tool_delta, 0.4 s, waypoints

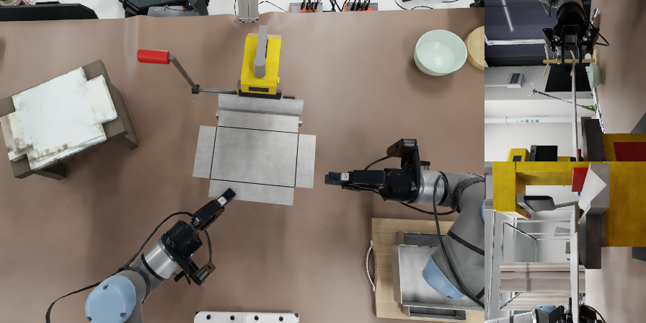R 164 663 118, -99 0 11, 0 100 0, 32. L -63 663 83, 73 -4 69, 2 100 4, 3. Camera 833, -5 97 23, 100 5 0

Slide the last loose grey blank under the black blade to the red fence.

R499500555500500500501 L500500500500500500497
